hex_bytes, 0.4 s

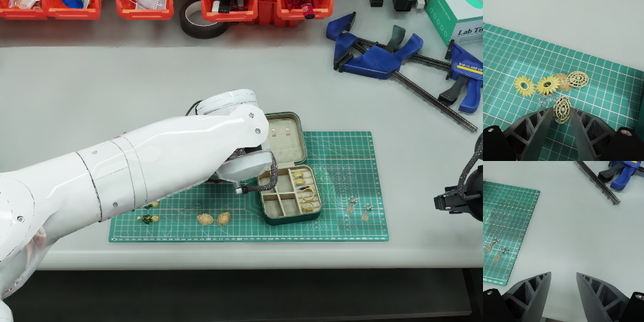R 334 766 463, -9 87 49, 98 0 18, 27. L -52 836 570, -15 88 45, 95 0 31, 18. Camera 850, 0 82 57, 100 0 0

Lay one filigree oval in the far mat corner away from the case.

800800800800800800AA58837EE7177F38137FBD3C
